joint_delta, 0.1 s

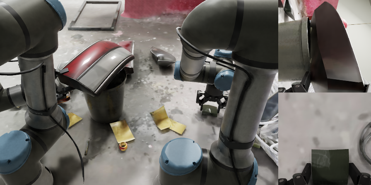R joints -99 -101 -129 -40 91 2, 404 -443 7, 0 0 -100, -18 -98 0, 73. L joints -22 -78 -143 -147 45 100, 302 138 250, 41 -90 12, -11 8 99, 81. Camera -424 -151 796, 77 3 -64, 4 -100 0

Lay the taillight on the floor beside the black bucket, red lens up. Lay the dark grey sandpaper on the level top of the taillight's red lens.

R500498502496499502482 L500500500500500500459
